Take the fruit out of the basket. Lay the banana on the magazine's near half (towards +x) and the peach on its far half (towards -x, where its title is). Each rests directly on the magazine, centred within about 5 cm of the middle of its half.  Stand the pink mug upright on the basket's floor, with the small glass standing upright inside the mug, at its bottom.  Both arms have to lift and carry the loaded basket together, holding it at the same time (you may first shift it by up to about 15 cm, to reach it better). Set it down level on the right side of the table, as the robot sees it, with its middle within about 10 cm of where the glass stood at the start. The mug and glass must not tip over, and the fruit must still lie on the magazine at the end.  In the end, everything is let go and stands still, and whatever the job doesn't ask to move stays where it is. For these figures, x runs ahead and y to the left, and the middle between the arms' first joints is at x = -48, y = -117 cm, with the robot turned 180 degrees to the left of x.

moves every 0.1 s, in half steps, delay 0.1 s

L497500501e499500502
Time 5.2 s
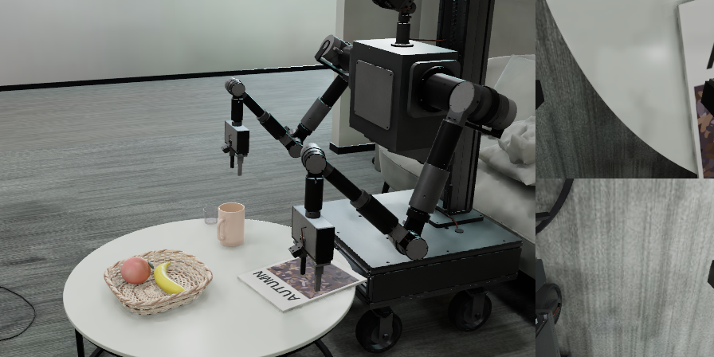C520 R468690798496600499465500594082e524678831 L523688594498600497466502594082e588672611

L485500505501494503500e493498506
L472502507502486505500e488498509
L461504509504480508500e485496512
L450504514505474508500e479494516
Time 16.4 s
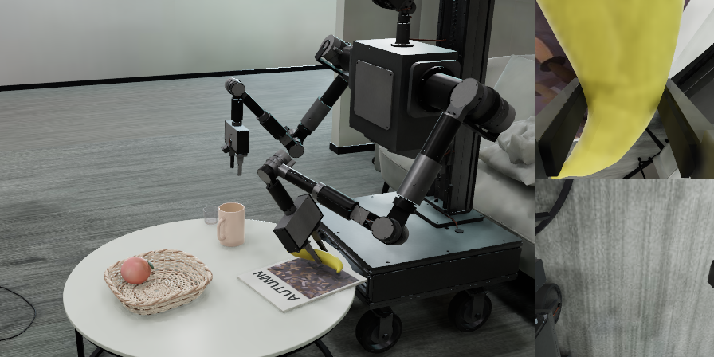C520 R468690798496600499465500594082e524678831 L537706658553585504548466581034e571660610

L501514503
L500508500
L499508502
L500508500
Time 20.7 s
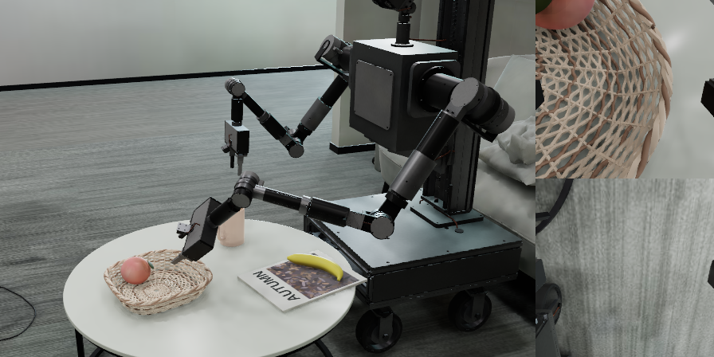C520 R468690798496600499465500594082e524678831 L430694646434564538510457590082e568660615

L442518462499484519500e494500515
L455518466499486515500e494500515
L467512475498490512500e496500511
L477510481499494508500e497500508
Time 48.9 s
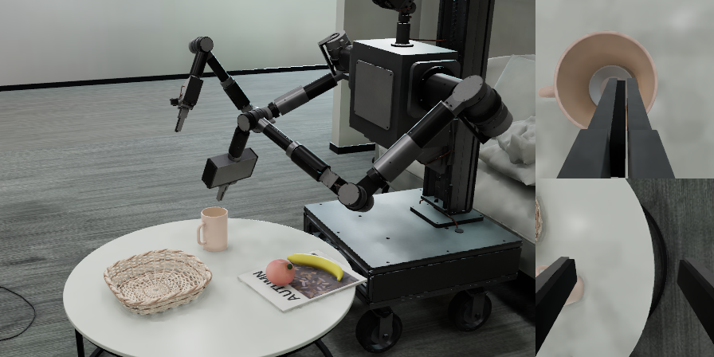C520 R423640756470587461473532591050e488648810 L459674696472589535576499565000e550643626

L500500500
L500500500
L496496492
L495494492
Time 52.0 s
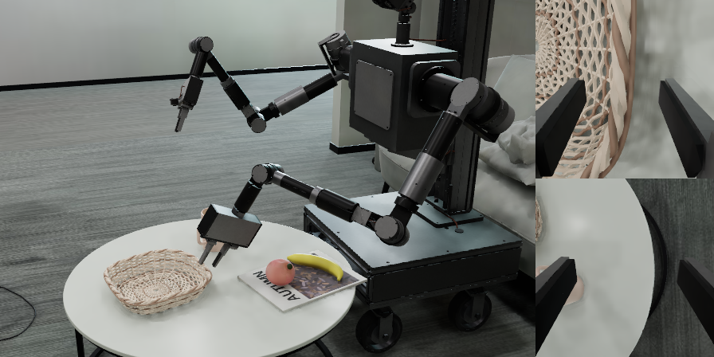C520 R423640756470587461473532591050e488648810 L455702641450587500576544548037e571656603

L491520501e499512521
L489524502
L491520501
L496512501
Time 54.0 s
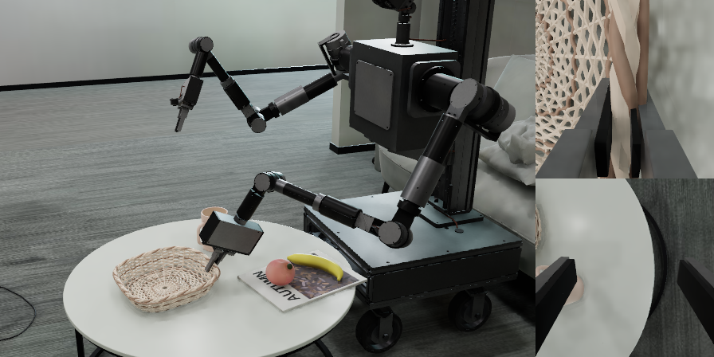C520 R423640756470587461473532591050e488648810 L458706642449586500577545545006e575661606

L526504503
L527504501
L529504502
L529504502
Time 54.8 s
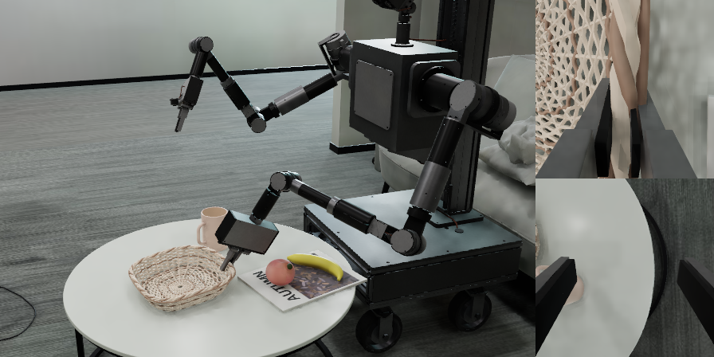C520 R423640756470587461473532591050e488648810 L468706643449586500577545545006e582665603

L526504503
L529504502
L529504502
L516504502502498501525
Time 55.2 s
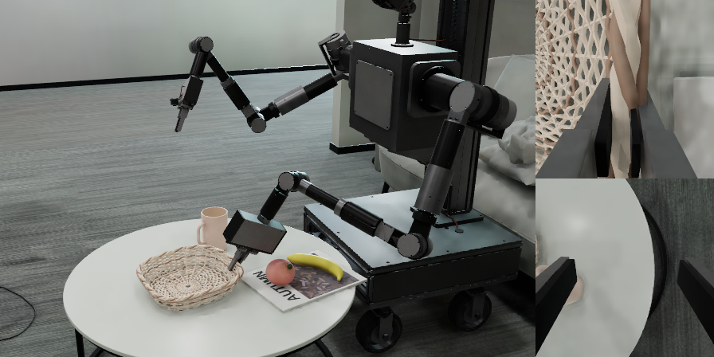C520 R423640756470587461473532591050e488648810 L474706644449586500577545545006e586668603

L506504500502498501525
L500502500500500500508
hold
hold
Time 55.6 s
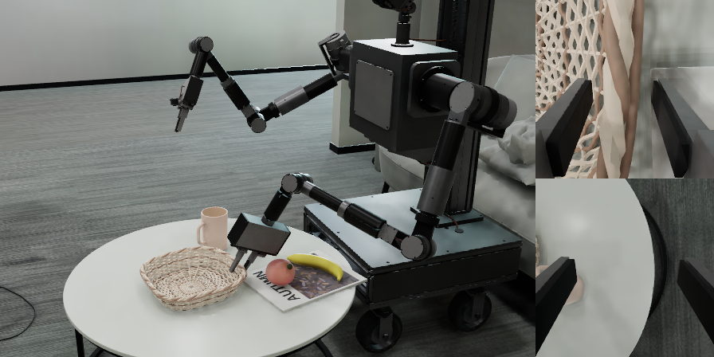C520 R423640756470587461473532591050e488648810 L475708644451587500577544547030e587668603

hold
L515474501
L529446502
L518442521498510493540
L503446539494522487540
L487446553492528486526
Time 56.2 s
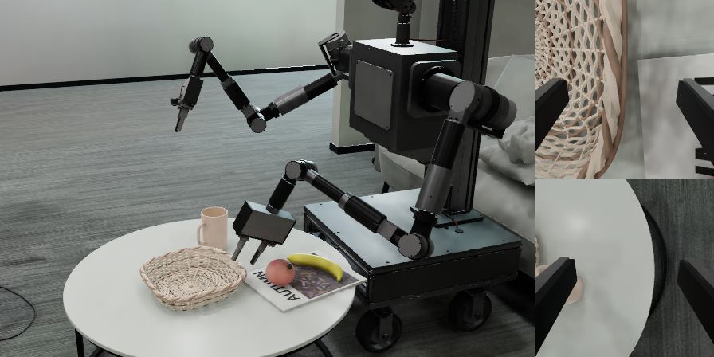C520 R423640756470587461473532591050e488648810 L480698648455590502582540540070e582665603

L481452559493530485512e420460539
L476452559494530483500e420458550
L478452565492530482500
L478452560491530484500
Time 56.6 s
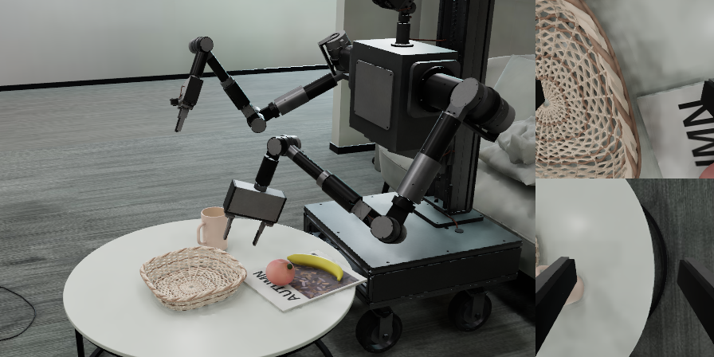C520 R423640756470587461473532591050e488648810 L476689661469595505594529517081e565655611

L480454561492532482500
L478452560494530483500
L478452560493530485500
L484470537495518492500
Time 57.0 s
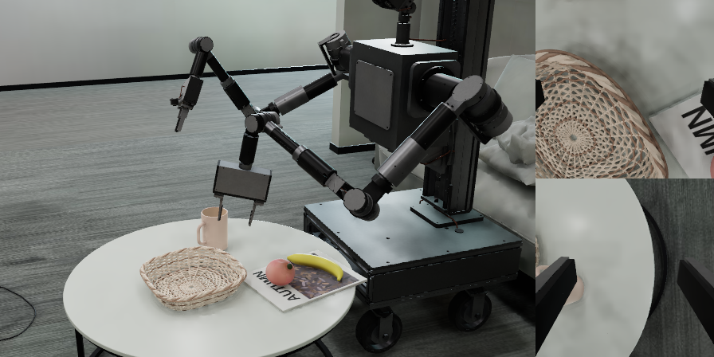C520 R423640756470587461473532591050e488648810 L472680673484599505598516493081e552643619

L495492509
hold
hold
hold
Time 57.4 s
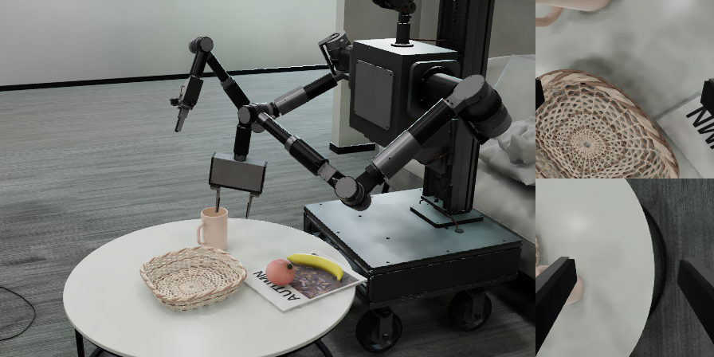C520 R423640756470587461473532591050e488648810 L472678675485599505598516491081e548638624

L497500508e496496505
L491504524499508496500e486484520
L486508544497516490500e473466539
L481506559496520488500e466448553
L480504565494520487500e462440563
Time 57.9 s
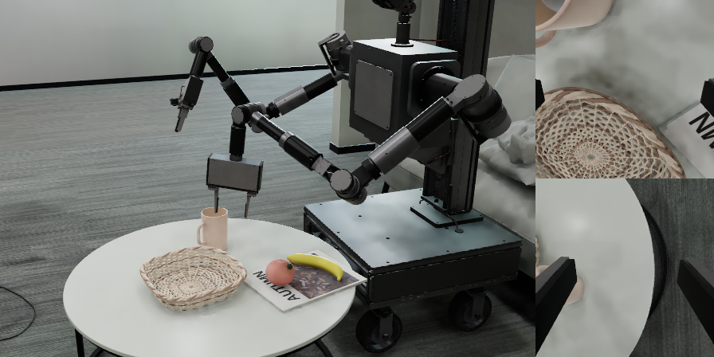C520 R423640756470587461473532591050e488648810 L470680682492600504598508481081e544632630

L482500561493520489500e468438565
L486500550495518492500e474444559
L492496540496512492500e483452547
L496496524498508495500e489468530
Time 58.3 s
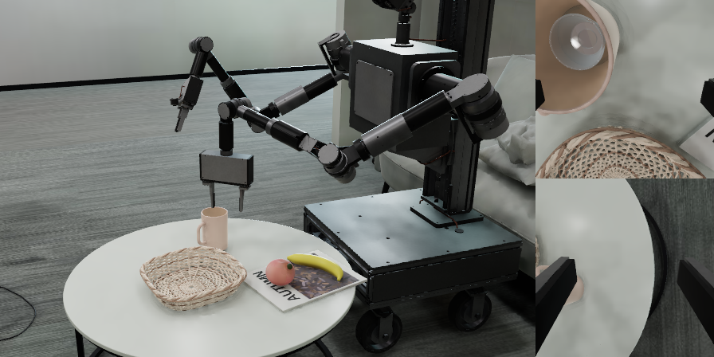C520 R423640756470587461473532591050e488648810 L467681693500600501595500468081e538622641

L497496509e496488511
hold
hold
hold
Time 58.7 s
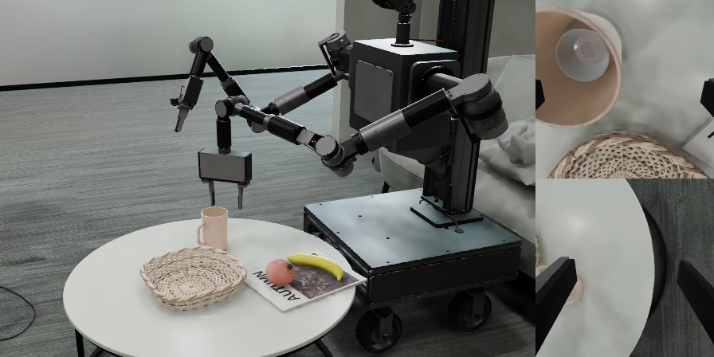C520 R423640756470587461473532591050e488648810 L466680695501600500594499467081e537619644

hold
L500512500500498500460
L498524499500498500460
L498528499500500500472
L500528500500500500483e509524512
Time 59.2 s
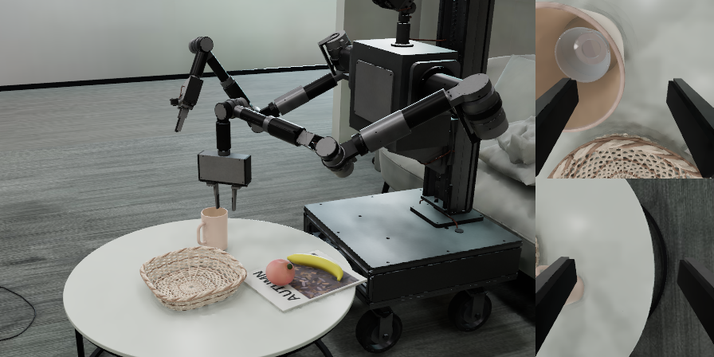C520 R423640756470587461473532591050e488648810 L466683694500600500595500467035e538621644

L500528500500500500494e510526514
L499528502
L500524500
L500520500
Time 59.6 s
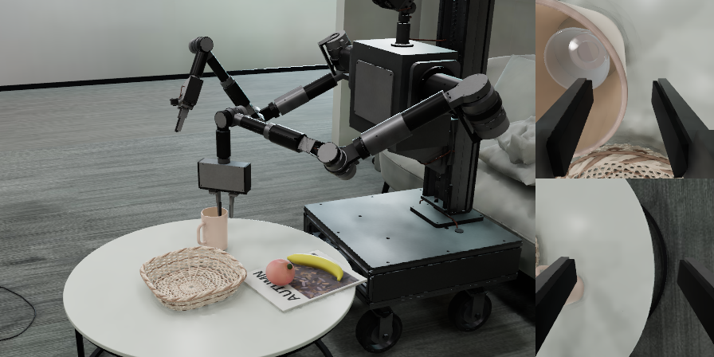C520 R423640756470587461473532591050e488648810 L465689694500600500595500467030e539624646

L500518500
L502518501
L500516500
L501514498
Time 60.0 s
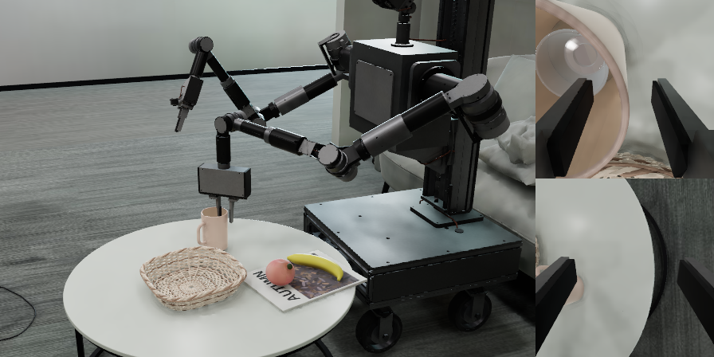C520 R423640756470587461473532591050e488648810 L465693694500600500595500467030e540626646

L500510500
L500510500e505512508
L502510501e505514508
L503508503
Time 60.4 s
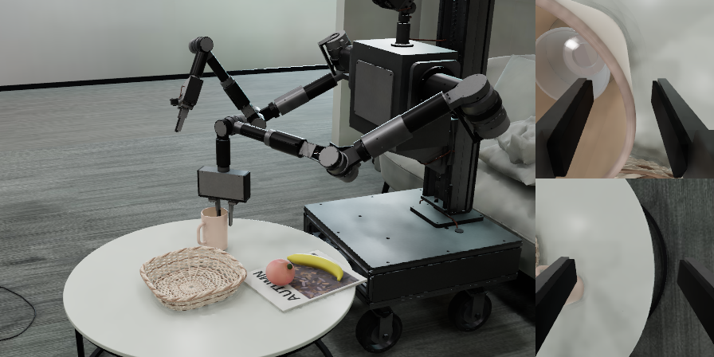C520 R423640756470587461473532591050e488648810 L465695694500600500595500467030e540627647

L500506500
L500508500
L500506500
L500502500498500499470
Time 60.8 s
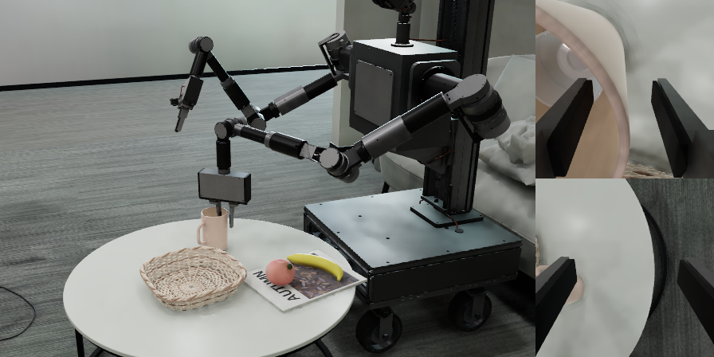C520 R423640756470587461473532591050e488648810 L466696694501600500595500467030e541628648

L500500500497500501470
L499498502499500502495
L500500500500500500495
L500500500500500500495
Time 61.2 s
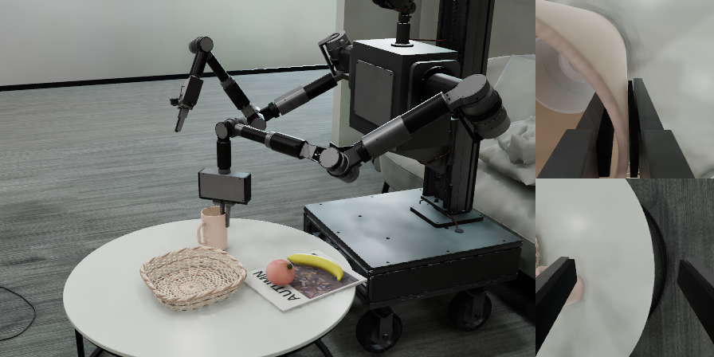C520 R423640756470587461473532591050e488648810 L465696695500600500594500467005e541628648

L500494500
L500490500
L500484500
L500478500
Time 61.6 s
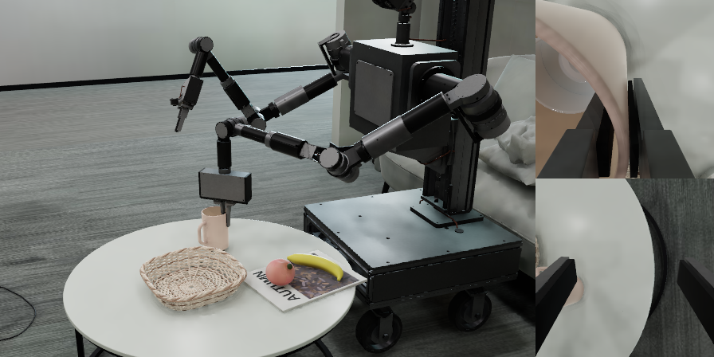C520 R423640756470587461473532591050e488648810 L466695695500600499594499467005e540627648

L499486502
L497496501
hold
hold
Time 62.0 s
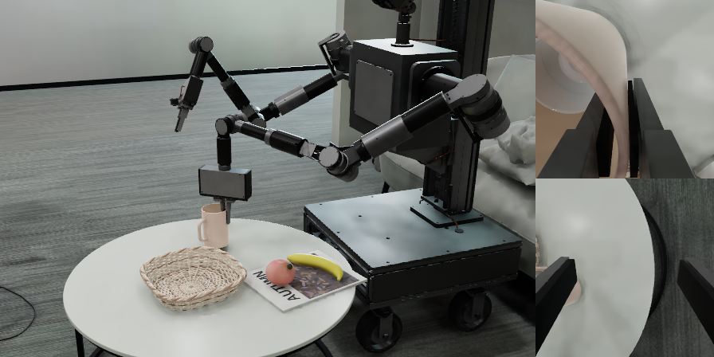C520 R423640756470587461473532591050e488648810 L466693694501600499594499467005e540626648

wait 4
L500476500503500499496
L501452498
L497444486
L493450472
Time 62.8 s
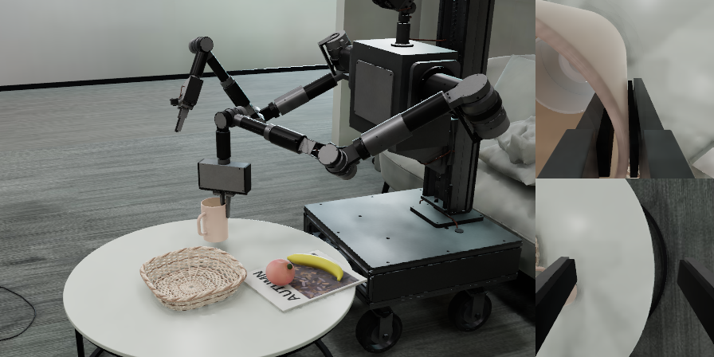C520 R423640756470587461473532591050e488648810 L466685694501600501594500467005e539624646

L492458459
L490462452
L489466449
L488466451
